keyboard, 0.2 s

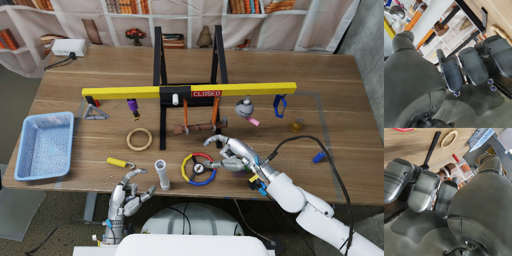R 52 823 372, -87 49 1, -6 -8 -99, 53, tips -60 -130 238, -60 -194 237, -27 -142 137, -6 -144 132, 16 -145 128. L -138 886 306, 87 0 49, -49 0 87, 51, tips -52 140 228, -53 202 229, -21 153 127, -1 156 123, 20 157 118. Camera 1015, 0 87 50, 100 0 0

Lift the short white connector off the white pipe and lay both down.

R> a14 r5 s4 i1 q3 l3 L> x1
